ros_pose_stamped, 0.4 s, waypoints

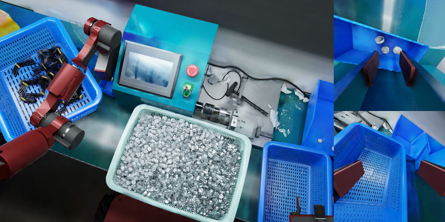R 394 -424 168, 79 -1 -61, 28 -88 37, 92. L 663 362 67, 7 -7 -99, 99 15 6, 34. Camera 173 -26 1096, 35 12 -93, 33 -94 0
right_pose: {position: {x: 0.3945, y: -0.4235, z: 0.1683}, orientation: {x: 0.872, y: 0.214, z: 0.427, w: 0.110}}
right_gripper: {position: 0.0919}
left_pose: {position: {x: 0.6627, y: 0.3618, z: 0.0674}, orientation: {x: 0.652, y: 0.757, z: -0.003, w: 0.051}}
left_gripper: {position: 0.0340}

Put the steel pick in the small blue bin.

right_pose: {position: {x: 0.3947, y: -0.4235, z: 0.1685}, orientation: {x: 0.872, y: 0.214, z: 0.427, w: 0.110}}
left_pose: {position: {x: 0.6536, y: 0.3582, z: 0.1123}, orientation: {x: 0.675, y: 0.728, z: 0.049, w: 0.108}}
left_gripper: {position: 0.0341}
